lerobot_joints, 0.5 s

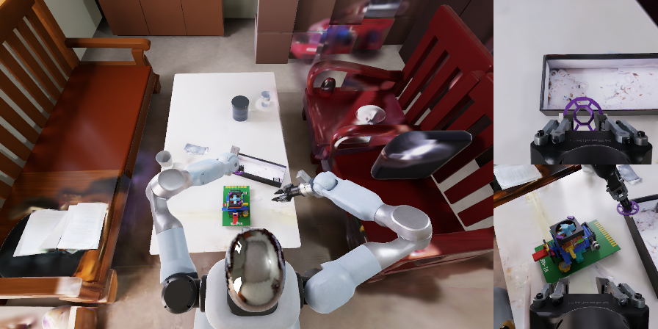R joints 60 29 -111 104 81 -20 -32, 457 -144 210, 16 63 -76, 89 -43 -17, 40. L joints 141 74 -84 -70 -136 29 -25, 676 33 122, 42 -16 -89, -36 -93 0, 30. Camera -90 32 1383, 53 -3 -85, -3 -100 2
{"right_j1.pos": 60.2, "right_j2.pos": 29.2, "right_j3.pos": -111.0, "right_j4.pos": 104.1, "right_j5.pos": 80.9, "right_j6.pos": -20.1, "right_j7.pos": -31.8, "right_grip.pos": 39, "left_j1.pos": 140.8, "left_j2.pos": 73.7, "left_j3.pos": -83.6, "left_j4.pos": -69.8, "left_j5.pos": -136.5, "left_j6.pos": 29.1, "left_j7.pos": -25.3, "left_grip.pos": 29}

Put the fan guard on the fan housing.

{"right_j1.pos": 60.2, "right_j2.pos": 29.2, "right_j3.pos": -111.0, "right_j4.pos": 104.1, "right_j5.pos": 80.9, "right_j6.pos": -20.1, "right_j7.pos": -31.8, "right_grip.pos": 40, "left_j1.pos": 135.6, "left_j2.pos": 68.5, "left_j3.pos": -82.4, "left_j4.pos": -85.4, "left_j5.pos": -141.7, "left_j6.pos": 22.0, "left_j7.pos": -33.5, "left_grip.pos": 0}
